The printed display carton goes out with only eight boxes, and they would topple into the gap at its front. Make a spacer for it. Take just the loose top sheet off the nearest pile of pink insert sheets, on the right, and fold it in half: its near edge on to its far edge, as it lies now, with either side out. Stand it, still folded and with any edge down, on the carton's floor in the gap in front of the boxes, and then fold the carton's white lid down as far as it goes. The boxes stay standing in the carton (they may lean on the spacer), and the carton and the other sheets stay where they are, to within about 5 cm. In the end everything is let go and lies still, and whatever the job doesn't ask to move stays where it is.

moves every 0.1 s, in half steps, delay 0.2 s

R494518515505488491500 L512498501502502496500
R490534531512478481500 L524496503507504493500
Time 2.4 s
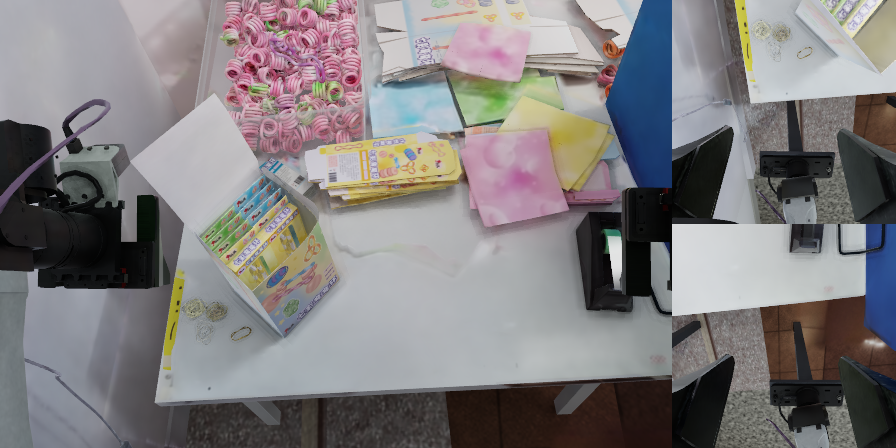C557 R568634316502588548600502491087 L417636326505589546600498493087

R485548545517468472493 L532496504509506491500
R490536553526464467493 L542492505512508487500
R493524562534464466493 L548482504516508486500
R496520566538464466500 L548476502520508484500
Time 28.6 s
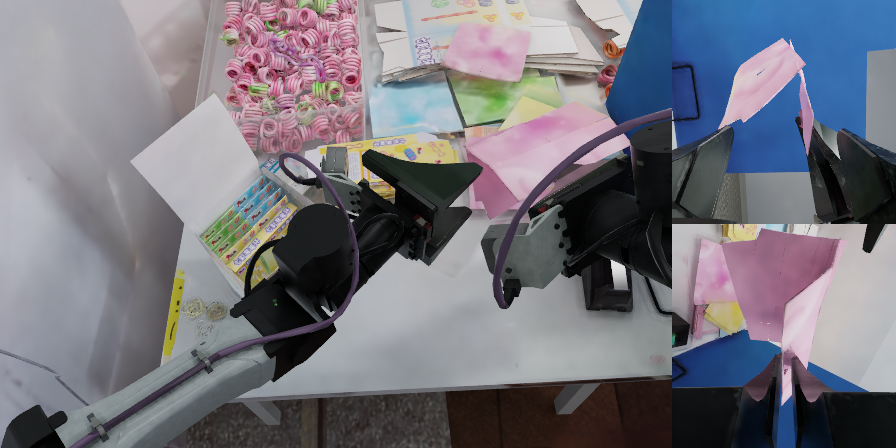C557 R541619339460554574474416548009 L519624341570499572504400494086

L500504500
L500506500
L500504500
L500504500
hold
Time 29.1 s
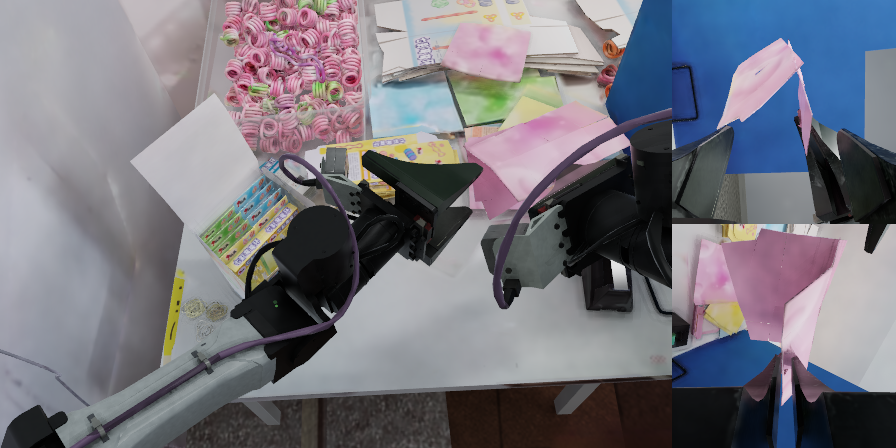C557 R541619339460554574474416548009 L519624340570499572504400494086

hold
L509506513488502497500
L517510526477502491500
L534512540473500489500
L551516548473502491500
L544522539478502497500
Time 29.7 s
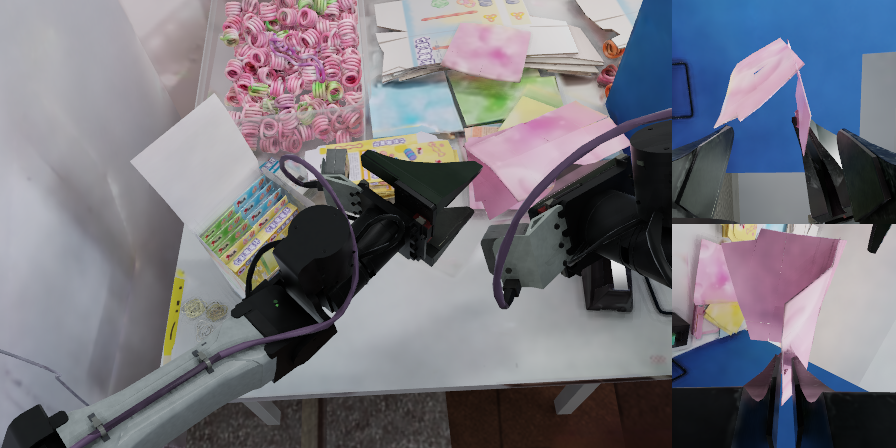C557 R541619339460554574474416548009 L521623342570499572499400499086

L541518531484500500500
L539508525490500503500
L541502527494500503500
L536508520496500504500
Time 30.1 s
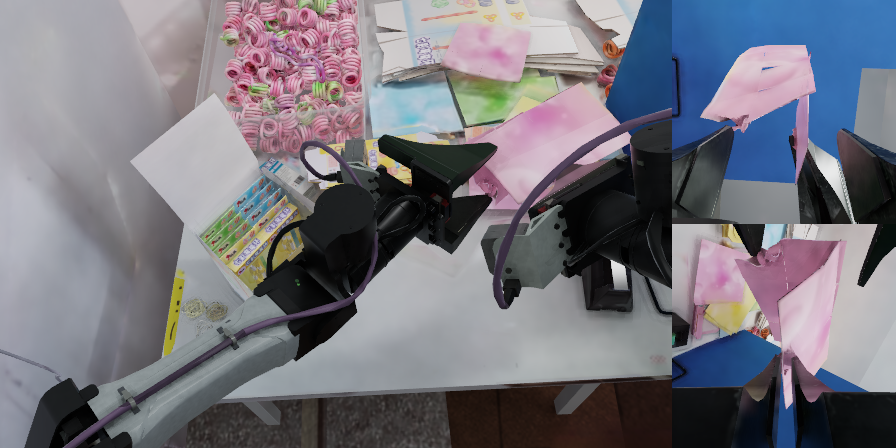C557 R541619339460554574474416548009 L526622347570501572496400506086

L529500509493500505500
L524488503493500507500
L522486503493498505460
L515500506495498505460
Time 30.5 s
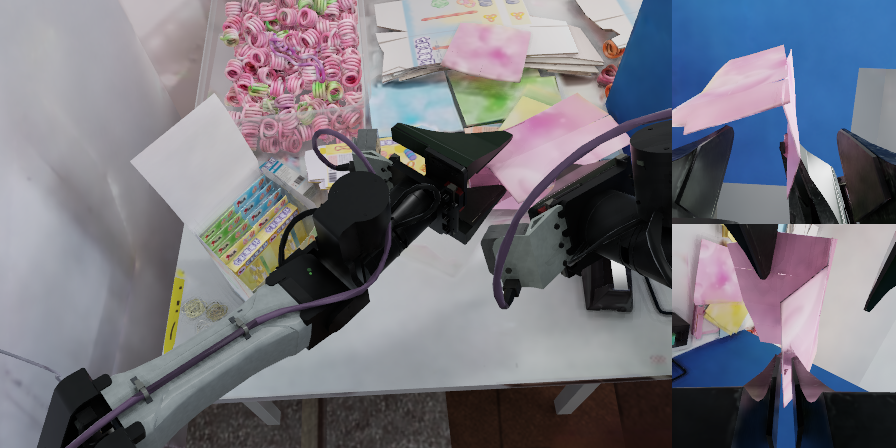C557 R541619339460554574474416548009 L529620347571501571496400506086

L513520512493498507460
L511526513493498507466
L509522513493498507474
L509520513493498507490
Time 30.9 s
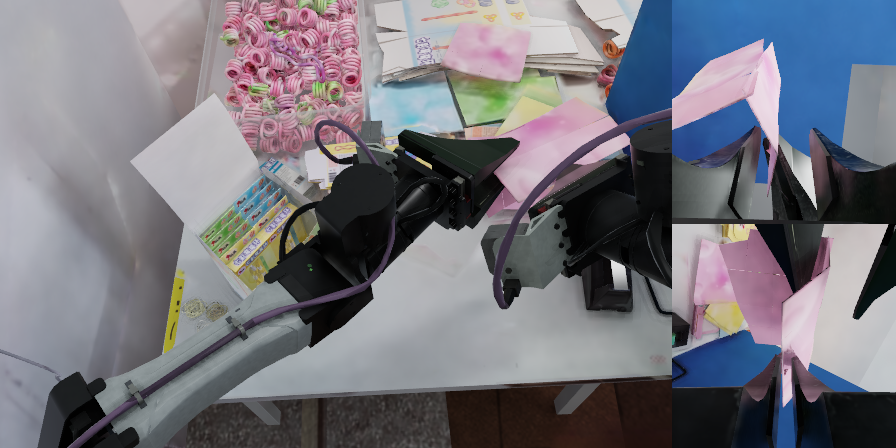C557 R541619339460554574474416548009 L530617346571501571495400506024

L509518511495498505500
L507514509
L504508504
hold
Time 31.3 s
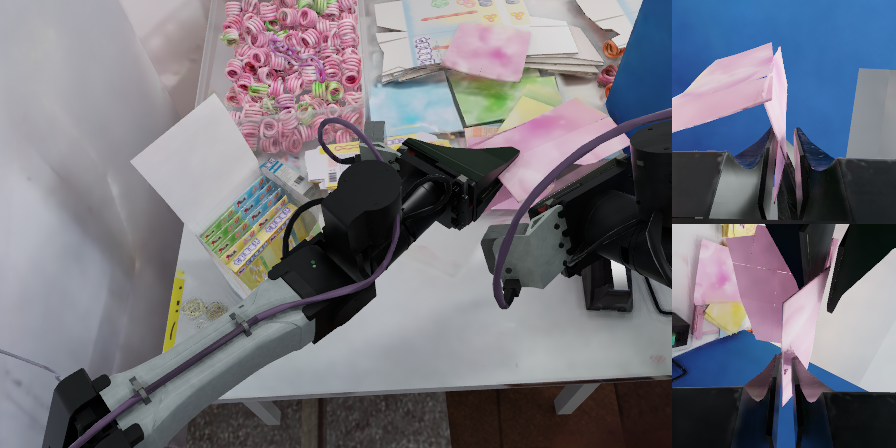C557 R541619339460554574474416548009 L531619347570504571498400508015

L500496500
L500496500
hold
hold
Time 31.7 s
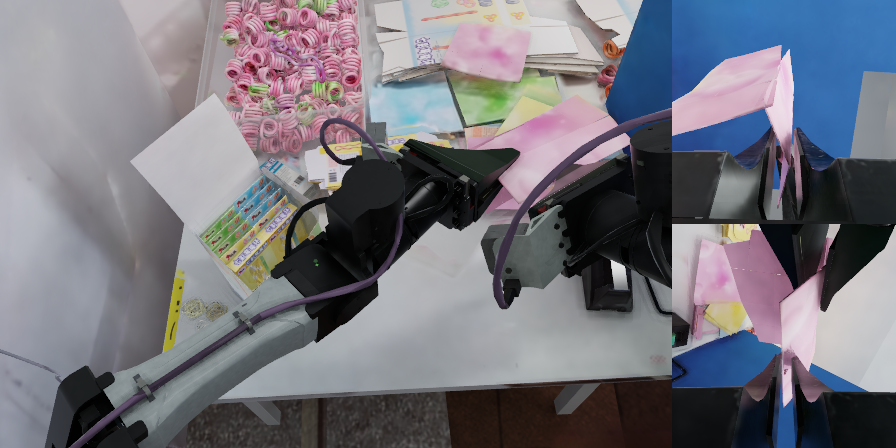C557 R541619339460554574474416548009 L531620348570505572498400509015

L500496500500500500495
L500496500500500500495
hold
hold
hold
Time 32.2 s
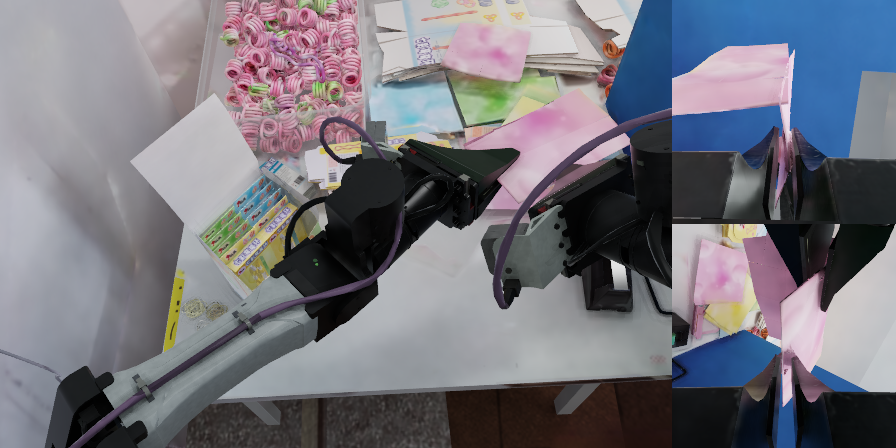C557 R541619339460554574474416548009 L531619348570504572498400508010

hold
hold
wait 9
L500500500500500498490
L500500500500500498490
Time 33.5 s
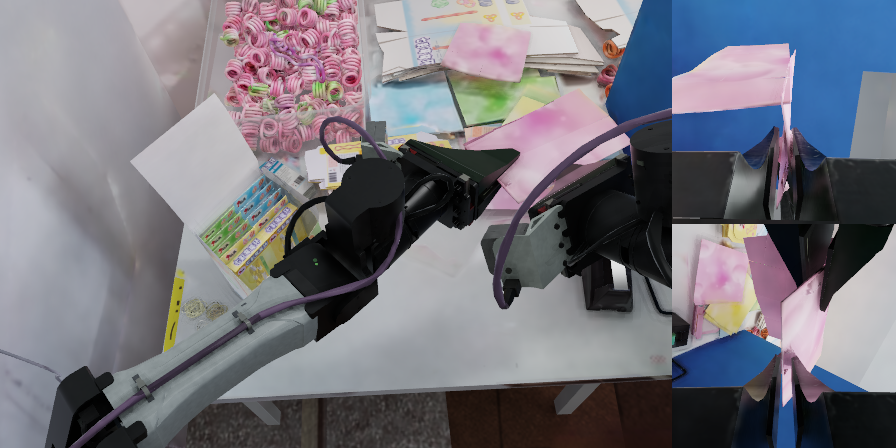C557 R541619339460554574474416548009 L531620348570505572498400509010

L500500500500500498492
L500500500500500498493
L500500500500500498493
hold
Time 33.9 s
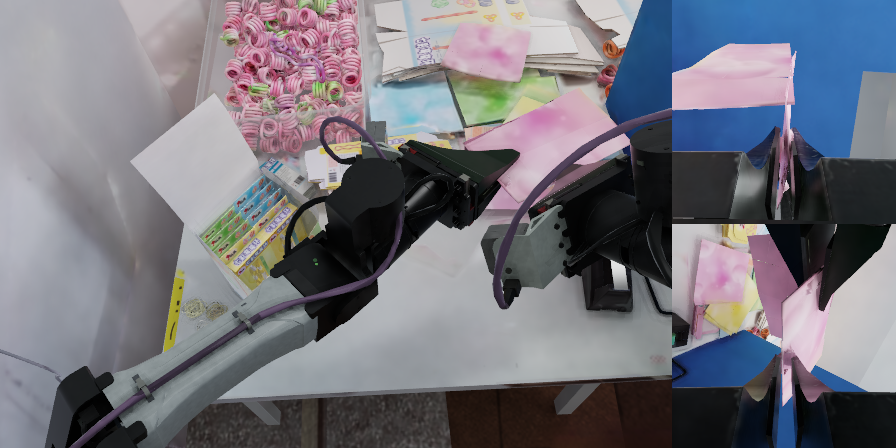C557 R541619339460554574474416548009 L531620348570505572498400509008

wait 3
L500500500502500500515
L500500500502500500515
L500502500502500500512
L500504500
L500506500
L500508500
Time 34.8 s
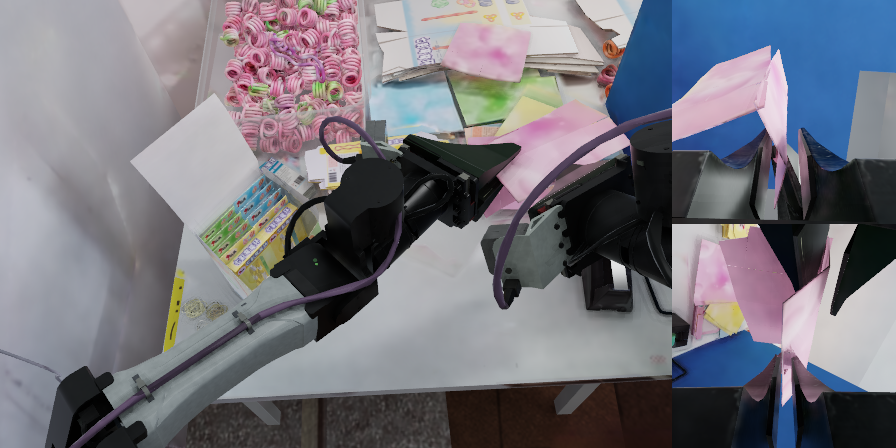C557 R541619339460554574474416548009 L531619348570504572497400508022

L478510479505504505500
L454512460511506509500
L454502460513506508500
R501490506 L451480456523508511505
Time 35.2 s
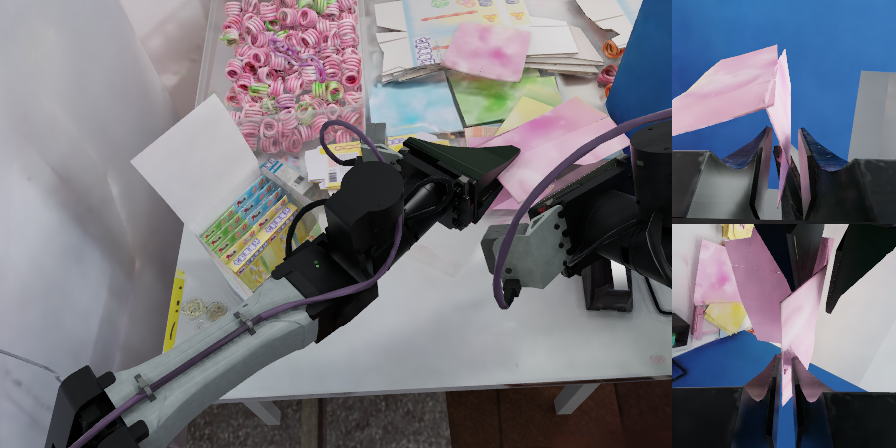C557 R540620338459556572474417549009 L530623346570505571498400508022

R501490506 L450474460531510514505
R502492504 L455480473538512521500
R502492504 L464476484544512523500
R502494502 L475474493550514524500
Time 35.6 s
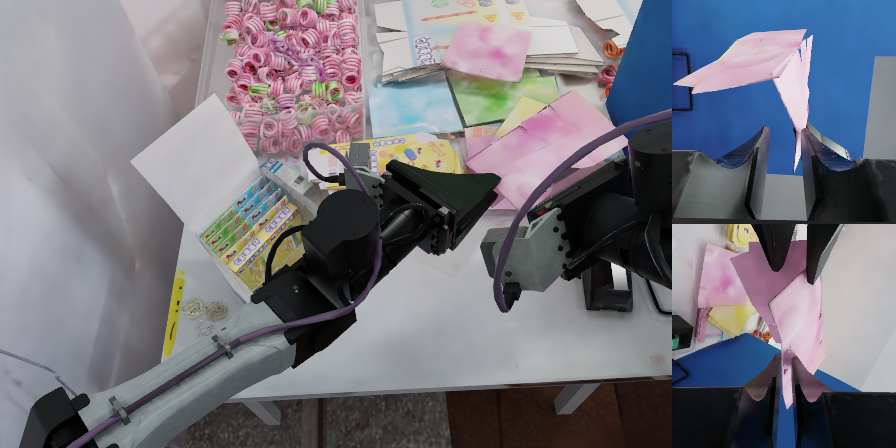C557 R540619338459555572474417549009 L524625341572504570506400500026

R502496502 L479482493551516528500
L479482493551516528500
L480484496551516530500
L482488496551516530506
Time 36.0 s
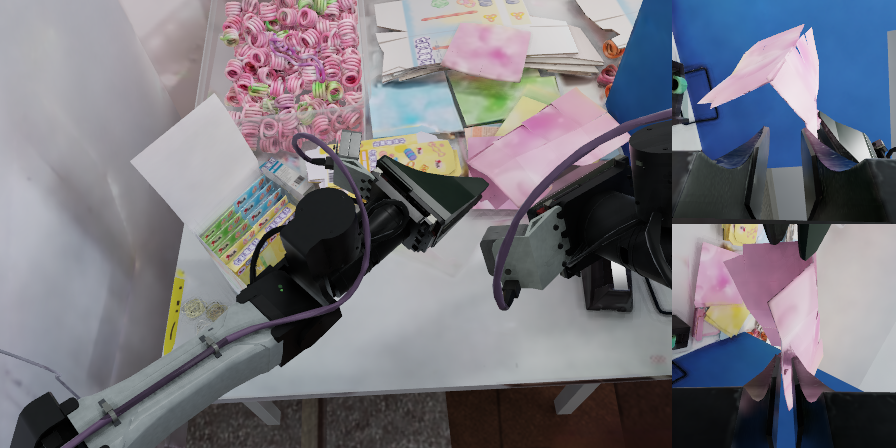C557 R540619339459555573474416548009 L521625343575500566518404480026

L484492496553516530506
L484494496553516530505
L486498498553516532500
L486502500550514534500
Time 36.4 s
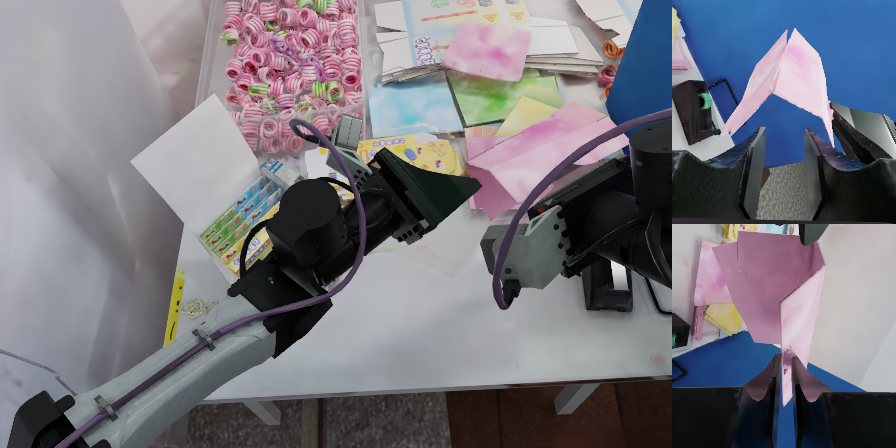C557 R541618339460554574474416548009 L519626344579497561529414459032

L486504502550514534500
R500504500 L487506505548514534500
R500504500 L487506505548516534500
R500504500 L489506507548516534500
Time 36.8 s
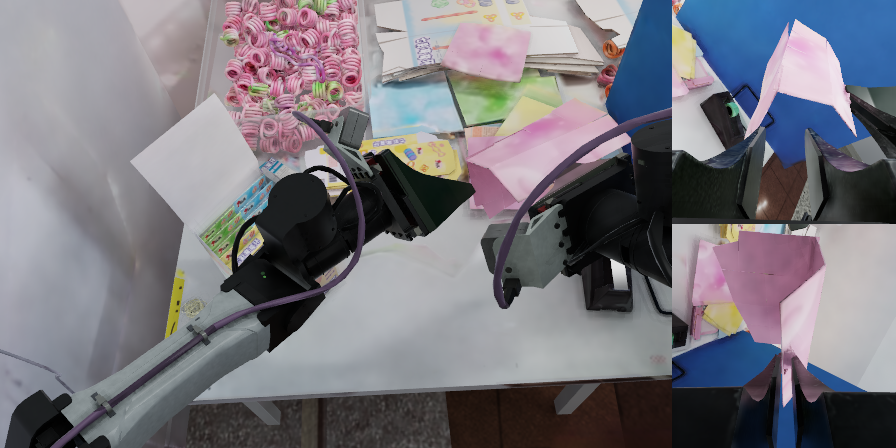C557 R541618339460554574474416548009 L517627344583497556538430440033

L489504507548516534500
L493498505537512524500
L493496505537512524506
L491494507539512527506
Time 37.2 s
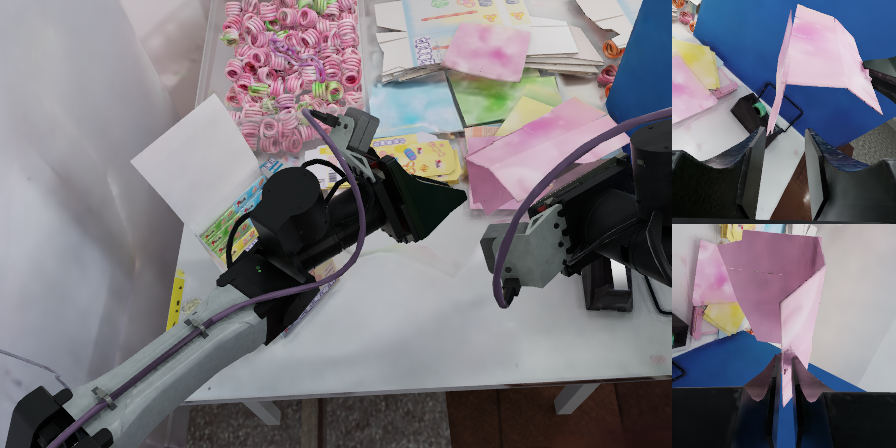C557 R541618339460554574474416548009 L516630346586498551543450425033

L491492507532510522500
L489494507531510524500
L489500507535512526500
L491500507527510523500
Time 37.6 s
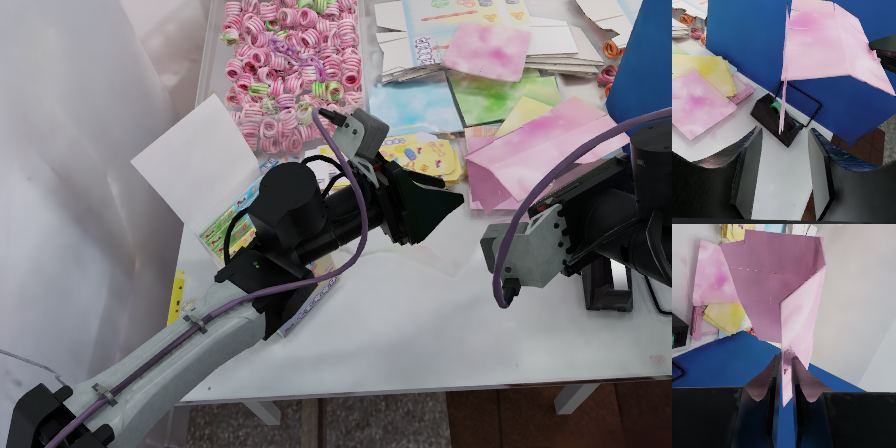C557 R541618339460554574474416548009 L515631346588499547544466417038

L493498505518508516500
L496494502509506509500
L496492502505504507500
L496490502504504504500
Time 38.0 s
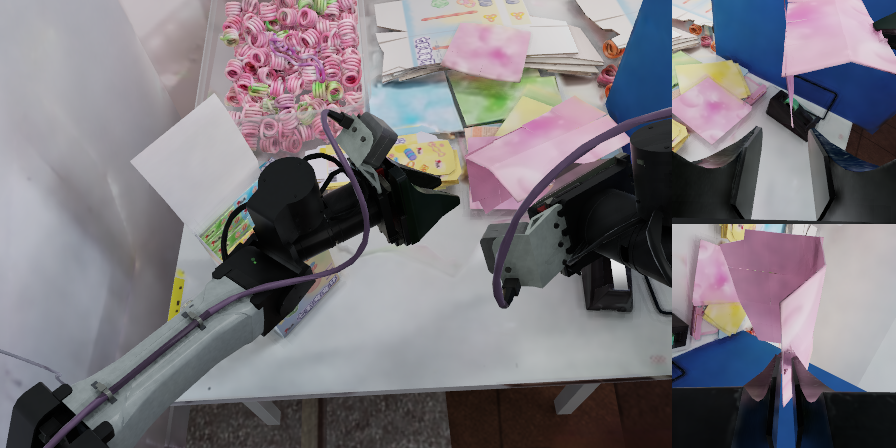C557 R541618339460554574474416548009 L515632347590501545544478413038

L496490502504504504500
L496492502
L498496500
hold
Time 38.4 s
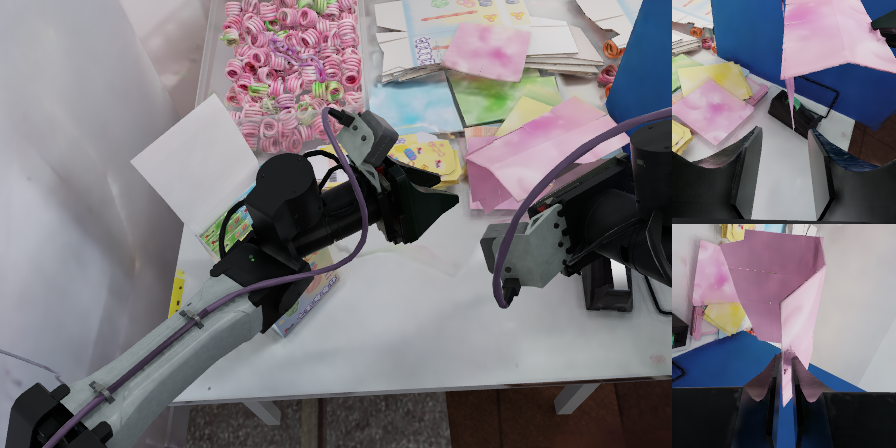C557 R541618339460554574474416548009 L514630347590501543543481412038

hold
hold
hold
hold
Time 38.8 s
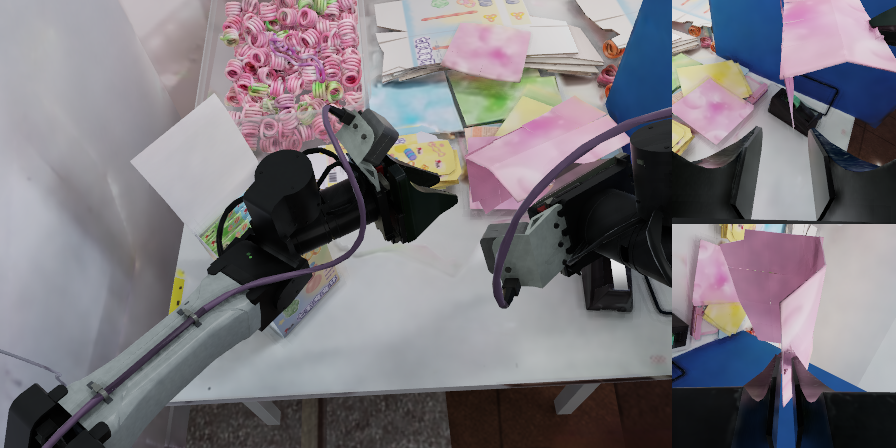C557 R541618339460554574474416548009 L514631347590502543542481411038

L516506504489498495500
L532516506477498489500
L545518509473498487500
L551516512474498485500
L559498513484498486496
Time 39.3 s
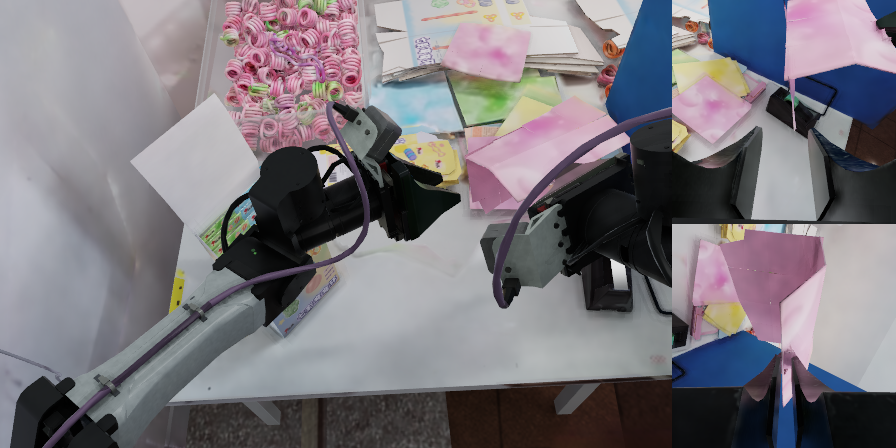C557 R541618339460554574474416548009 L517635349591505542542472413038

L560482517491496487500
L541474513497496488477
L521478507499496490479
L508484501499494492488
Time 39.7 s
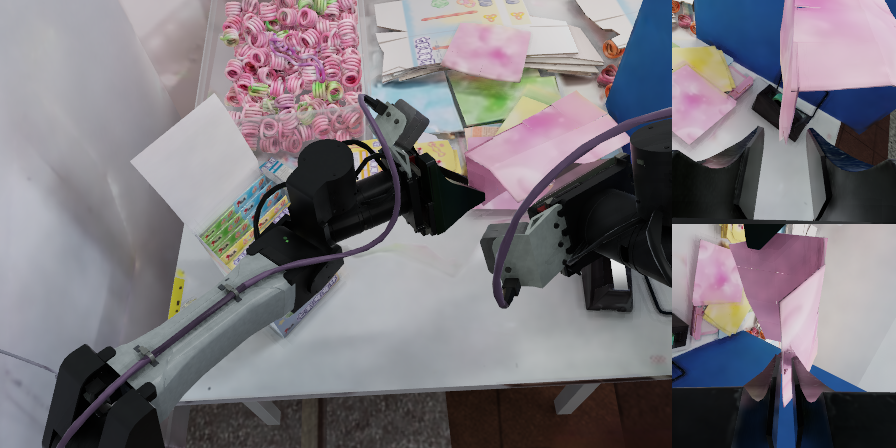C557 R541618339460554574474416548009 L525636351591505541540466415027

L508484501501494492500
L506484501501496494500
L508484501501496494500
L506486499503498494500
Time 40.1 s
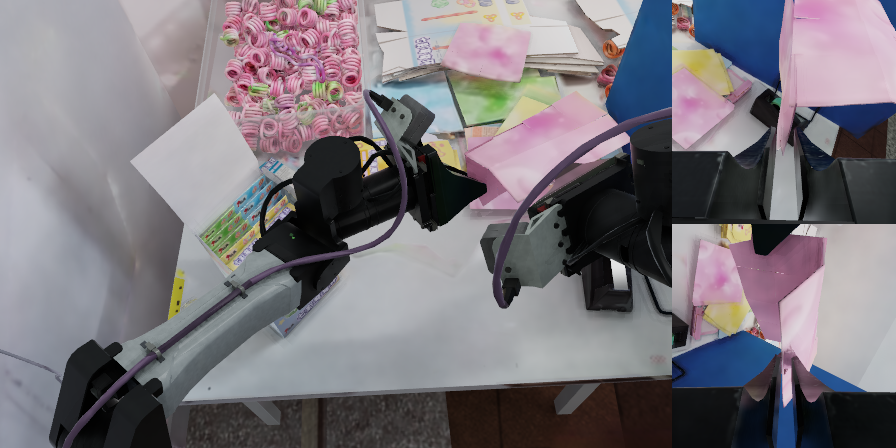C557 R541618339460554574474416548009 L525636351591505542541465415015

L506488499503498494500
L504492500
hold
hold
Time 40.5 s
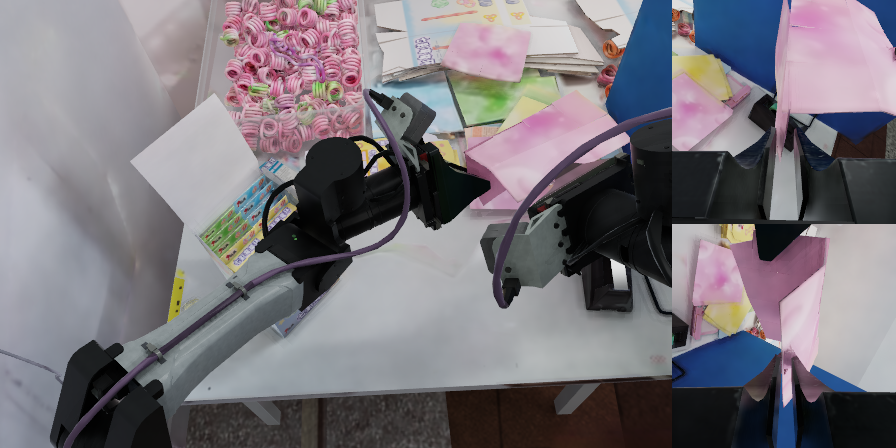C557 R541618339460554574474416548009 L526634351590502543541465416015

L500504500500500502495
L500506500500500502495
L500506498
L500506500
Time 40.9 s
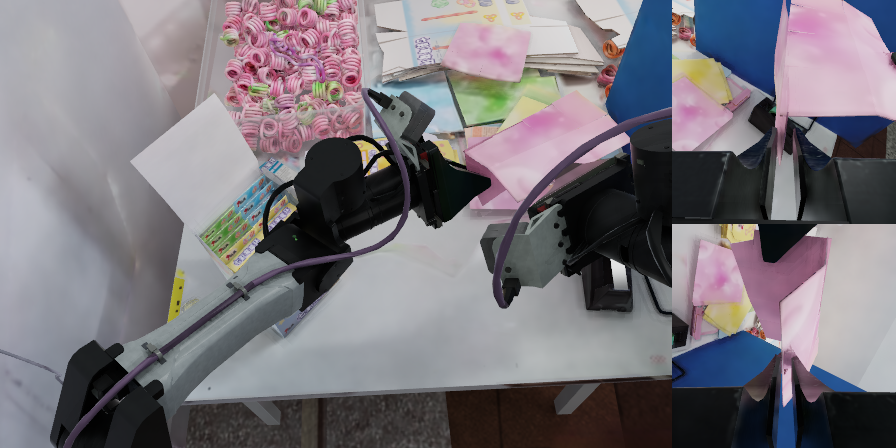C557 R541618339460554574474416548009 L526633352590501543541465416010

L500506498
L498506500
L498506500
L498506500
L498506500
L498504500
L500504498
L500506500
L498504500
L498504500
L500504500
L500504500
L500504500498500502490
L498504500498500502490
L500504500498500502492
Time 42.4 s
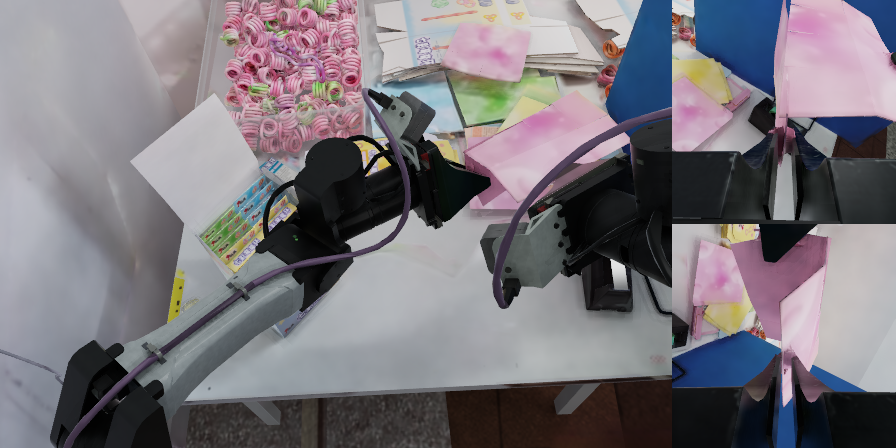C557 R541618339460554574474416548009 L526633352590501543541465416009

L500504500498500500492
L500502500500500500492
L500496498487500494492
L500490496473500487492
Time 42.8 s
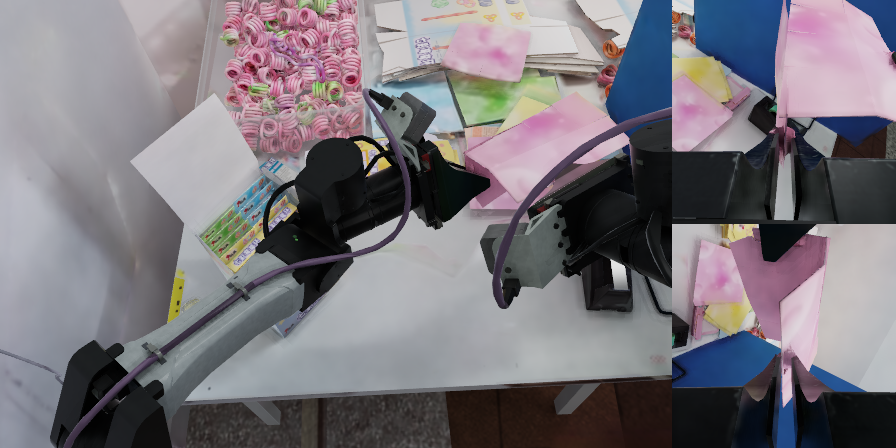C557 R541618339460554574474416548009 L526634351590502543541465416009

L501484492462500481492
L503476492454500477492
L503470492451500474492
L501464494451500474492
L500460496451500474492
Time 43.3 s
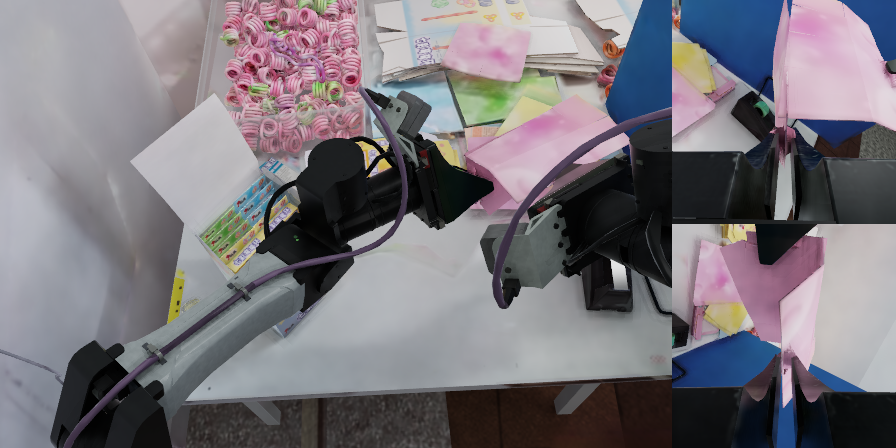C557 R541618339460554574474416548009 L527633349590503543538447424009

L500460496449498474492
L498458498449498472492
L498458498449498472492
L496456498449498472492
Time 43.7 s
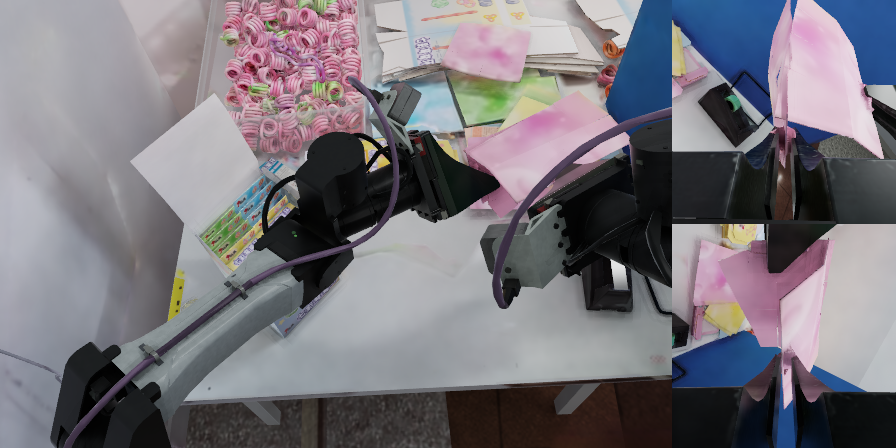C557 R541618339460554574474416548009 L528630348590503543532427439009

L496454500451498472492
L496452502451498472492
L494450501451498472492
L494456503464498478514
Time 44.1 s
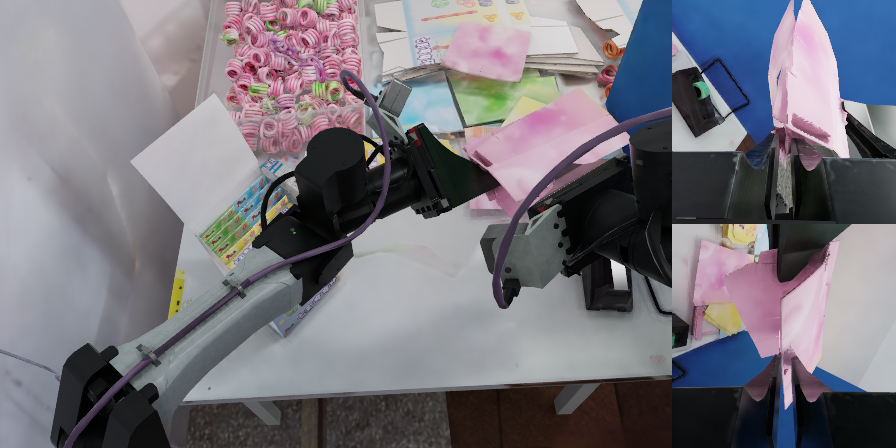C557 R541618339460554574474416548009 L529627347591504542523412458009

L491466505478498483512
L491470507489498489510
L491472505495498491500
L493472505497498494500
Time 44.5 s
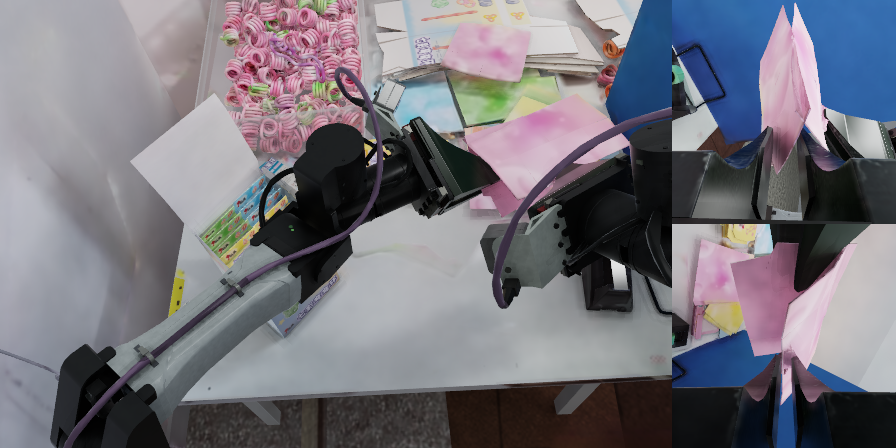C557 R541618339460554574474416548009 L529625346590504543518406472020

L493472505499498494500
L476476495501498494500
L463484488
L456490479
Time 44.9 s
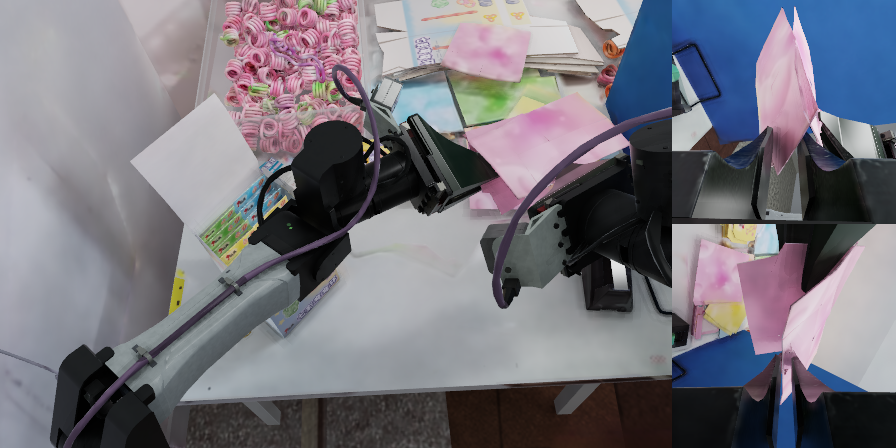C557 R541618339460554574474416548009 L528623347590504543516405474020

L459488471
L465482468506504497522
L471484468506506497522
L475488473506506497513
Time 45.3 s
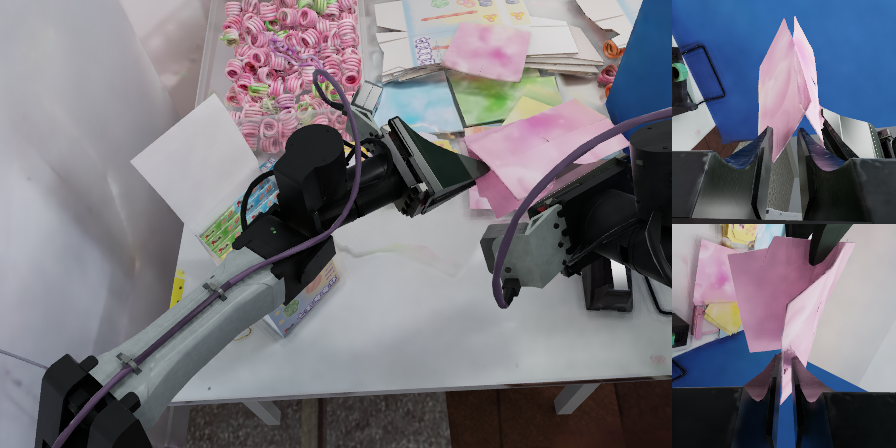C557 R541618339460554574474416548009 L523624347589505545517405476029

L479490475506506497500
L480490478508506497523
L480488480508506497523
L480484482510506497536
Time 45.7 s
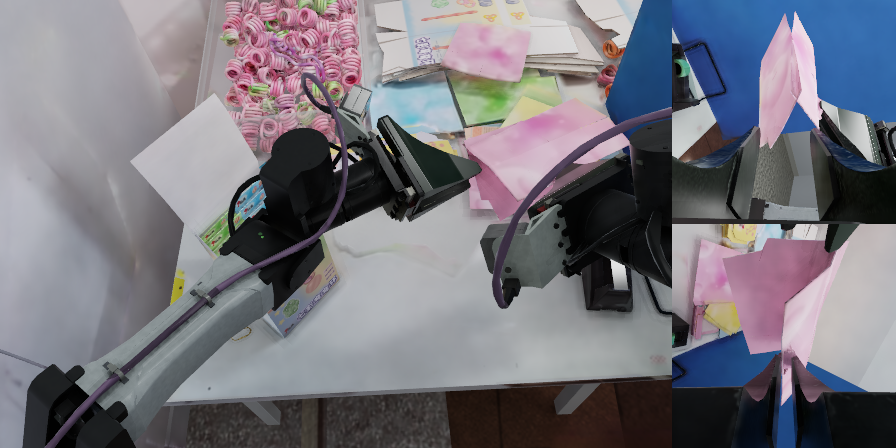C557 R541618339460554574474416548009 L520624346589505545518404476051

L478482483511504495523
L484484482510504497514
L488486479510506497500
L492484479510506497500
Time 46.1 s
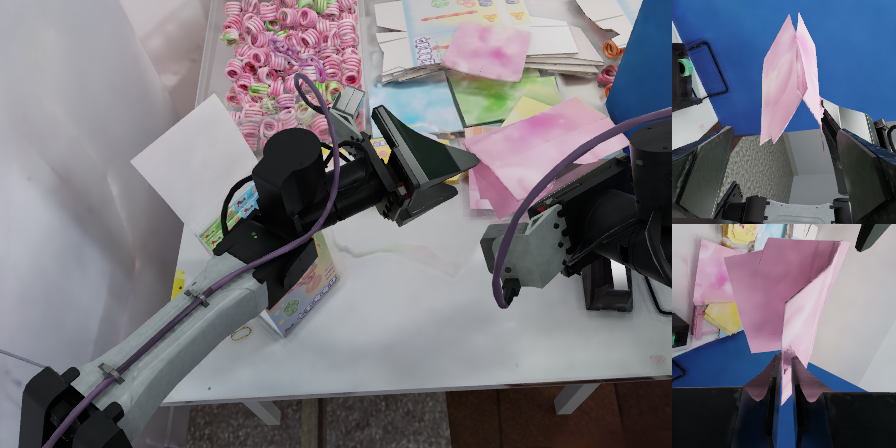C557 R541618339460554574474416548009 L518625347589505545518404476086

L492484479510506497500
L492484481510504497500
L492484481510504497500
L494484483510504497500
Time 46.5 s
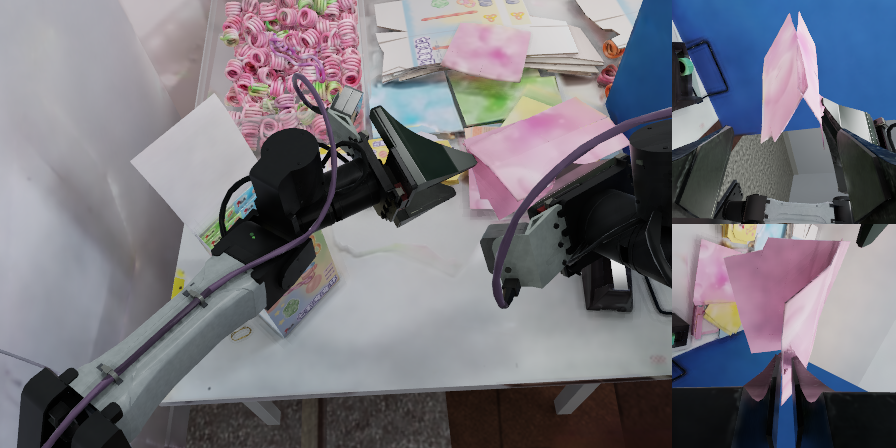C557 R541618339460554574474416548009 L517624346590505544517404476086

L497488490508502497500
L498496496
hold
L502506500
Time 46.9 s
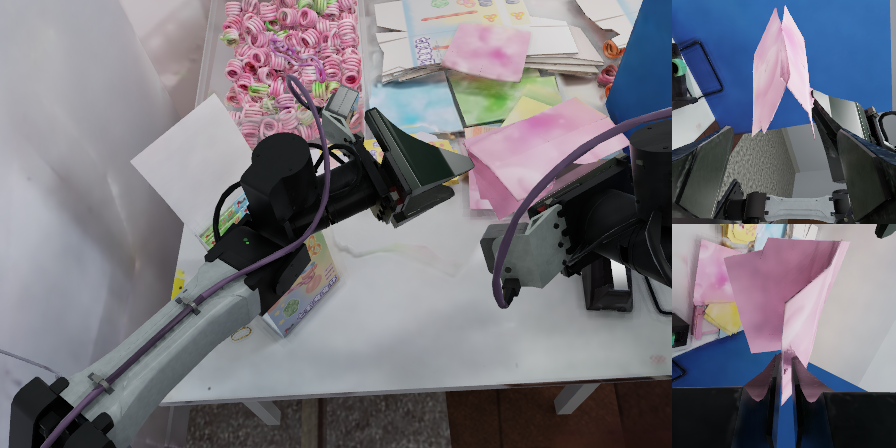C557 R541618339460554574474416548009 L517622344590501543515405472086

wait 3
L526502515498498500500
L547500526496496500500
L549498530496496498500
L556500535492494497500
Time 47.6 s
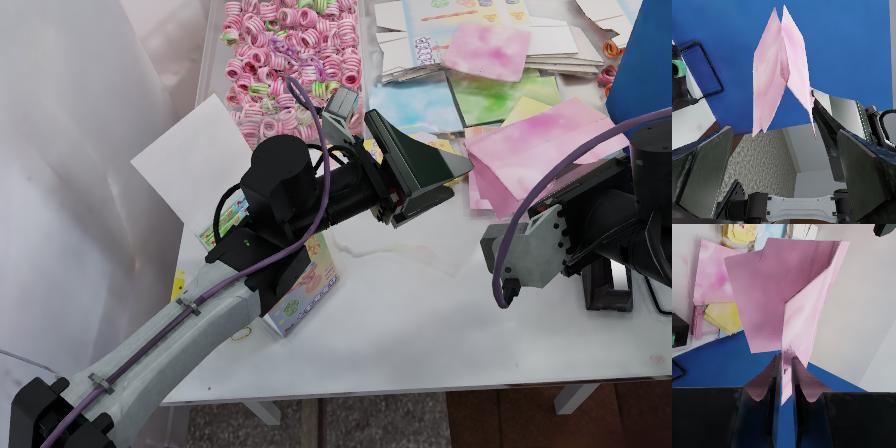C557 R541618339460554574474416548009 L518622344590501543515405471086

L552504534488490497500
L550500534489488495500
L545502527481482492494
L539502525475478489494
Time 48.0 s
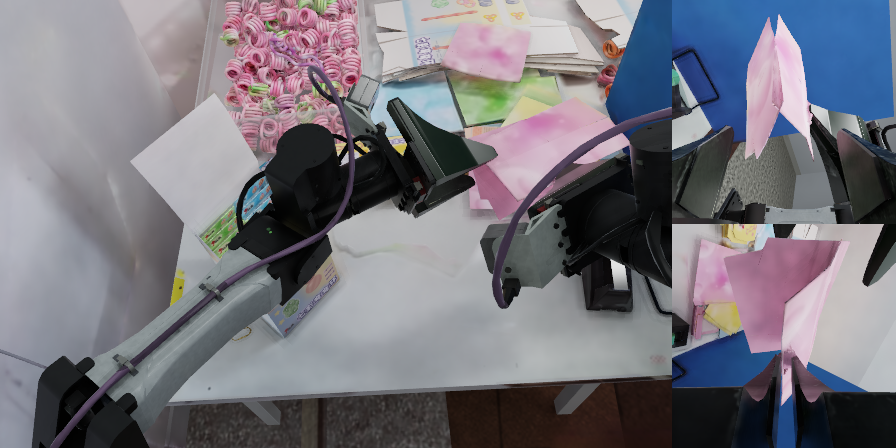C557 R541618339460554574474416548009 L525621347590500544514405471086

L529502524479480490500
L524500521475476487492
L518500518472472485492
L519500512466468482489
